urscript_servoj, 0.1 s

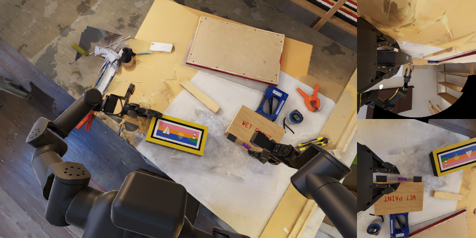R joints 10 -138 12 -125 -67 8 30, 394 -310 120, 17 25 -95, 97 -19 12, 31. L joints -26 55 -34 -82 117 69 -25, 390 136 60, 14 -98 -14, 2 -14 99, 57. Camera 158 -38 957, 27 9 -96, 36 -93 1
servoj([0.1773, -2.4070, 0.2048, -2.1751, -1.1776, 0.1436, 0.5200]) # right
rq_move(183) # right
servoj([-0.4560, 0.9533, -0.5893, -1.4238, 2.0383, 1.2037, -0.4308]) # left
rq_move(121) # left

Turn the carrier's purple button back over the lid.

servoj([0.2277, -2.4193, 0.1629, -2.1339, -1.2087, 0.1535, 0.5583]) # right
rq_move(184) # right
rq_move(219) # left
